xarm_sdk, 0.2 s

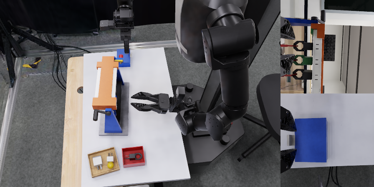R 289 -270 87, 0 0 -100, -7 -100 0, 34. L 286 130 193, 98 -10 19, -11 -99 2, 28. Camera 312 724 1192, -5 -53 -85, -99 10 0
right.set_servo_cartesian([289.1, -269.5, 87.1, 179.8, 0.2, -3.8])
right.set_gripper_position(315)
left.set_servo_cartesian([285.7, 129.5, 192.6, 4.4, -78.8, 169.3])
left.set_gripper_position(260)

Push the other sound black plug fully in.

right.set_servo_cartesian([289.1, -269.4, 87.1, 179.8, 0.2, -3.8])
right.set_gripper_position(324)
left.set_servo_cartesian([273.1, 133.0, 178.2, -0.9, -80.3, 175.2])
left.set_gripper_position(257)
